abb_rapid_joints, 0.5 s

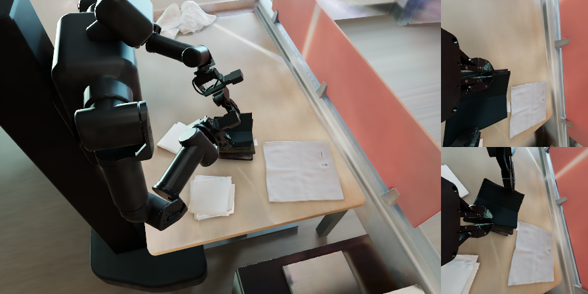R joints -2 -13 45 -109 -62 37 -57, 342 58 121, 53 24 -81, 8 -97 -23, 13. L joints -9 48 -32 -110 71 46 32, 418 206 116, 51 -18 -84, -25 -97 6, 11. Camera 116 -663 1122, 15 57 -81, 97 -25 0
T_ROB_R: MoveAbsJ [-1.8,-13.1,44.9,-109.1,-62.0,36.6,-57.3], vmax, fine, tool0;
T_ROB_R: g_MoveTo 12.6;
T_ROB_L: MoveAbsJ [-8.9,48.3,-31.9,-110.1,71.4,46.2,32.3], vmax, fine, tool0;
T_ROB_L: g_MoveTo 10.6;

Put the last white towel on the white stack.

T_ROB_R: MoveAbsJ [-2.9,-14.4,47.0,-107.6,-62.2,34.7,-56.5], vmax, fine, tool0;
T_ROB_R: g_MoveTo 30.0;
T_ROB_L: MoveAbsJ [-8.8,47.6,-32.7,-109.2,69.9,44.9,32.0], vmax, fine, tool0;
T_ROB_L: g_MoveTo 30.1;
